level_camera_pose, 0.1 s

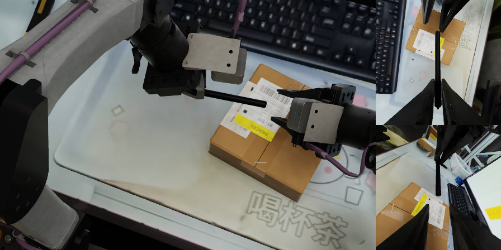R 138 764 384, -82 34 46, 19 -60 78, 36. L 12 736 400, 41 91 -8, -16 -1 -99, 12. Camera 881, 0 91 42, 100 0 0
R534691346418534546519440578036 L503684350541591492484499401012

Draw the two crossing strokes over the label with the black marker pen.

R541688344415531543517438577036 L505683349545589490482499402000
